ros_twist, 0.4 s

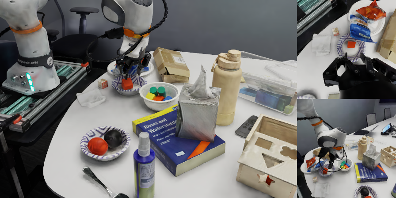R 346 111 91, -22 30 -93, 69 72 7, 56. Camera 689 -820 577, -24 82 -52, 96 28 0

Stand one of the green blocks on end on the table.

twist: {linear: {x: 0.085, y: -0.061, z: 0.037}, angular: {x: 0.13, y: -0.17, z: 0.40}}
gripper: {position: 0.055}
